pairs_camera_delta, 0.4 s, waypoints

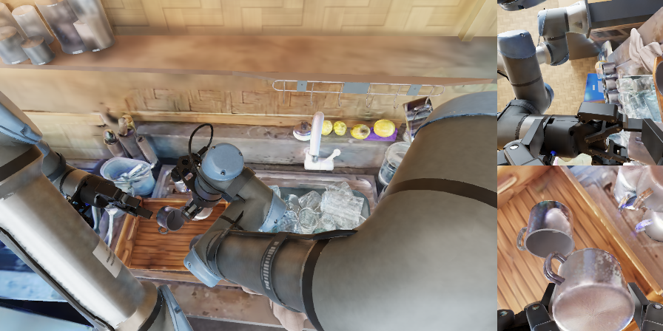R -139 118 834, -30 41 86, 61 -61 51, 67. L -255 112 737, 93 32 -17, 2 44 90, 88. Camera 870, -5 -58 -82

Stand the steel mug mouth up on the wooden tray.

R: position x=-19 y=-11 z=-44 rotation rx=+15.9 ry=-23.3 rz=+8.4 grip=-31 | L: position x=+7 y=-3 z=+14 rotation rx=+1.7 ry=-0.1 rz=-0.1 grip=-1
